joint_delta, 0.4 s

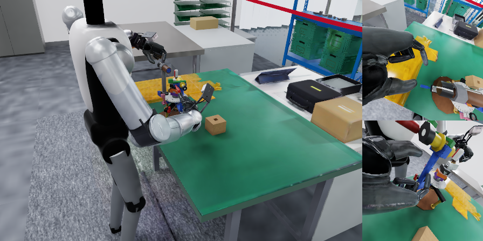R joints -23 -26 43 -75 -70 25 21, 371 -104 189, -25 92 30, 66 39 -64, 45, tips 78 128 72, 41 140 146, 26 100 68, 2 107 72, -20 113 68. L joints -24 50 -30 -106 18 -18 21, 398 245 249, 0 -71 -70, -97 18 -18, 42, tips 54 -121 97, 5 -138 150, -8 -97 68, -29 -99 69, -49 -97 67. Camera -161 -1176 768, 38 77 -51, 90 -44 0

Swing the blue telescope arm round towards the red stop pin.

R536476510438507471483505t499500499i500499500m500500500r500500500 L500500500500500500500503t500500500i500500500l500500500
